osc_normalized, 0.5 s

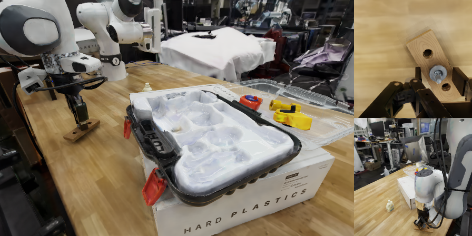R 374 168 37, -1 2 -100, 17 99 1, 44. Camera 196 -368 330, 67 55 -50, 64 -77 0

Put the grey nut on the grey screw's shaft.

[0.005, 0.002, 0.375, -0.024, -0.001, -0.001, -0.43]
